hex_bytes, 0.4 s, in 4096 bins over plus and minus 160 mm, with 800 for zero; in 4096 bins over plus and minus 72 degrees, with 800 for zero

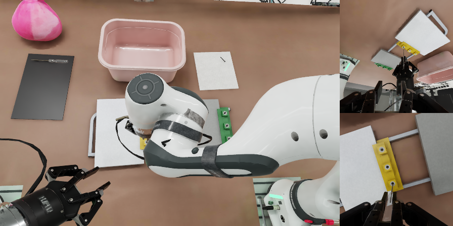R -3 730 204, 0 100 1, 97 0 -24, 10. L -108 542 51, 56 67 49, -65 0 76, 38. Camera 859, 9 92 37, 99 -10 0

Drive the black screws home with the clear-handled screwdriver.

8057F3801808803CEAFFF8008008008008008008BC
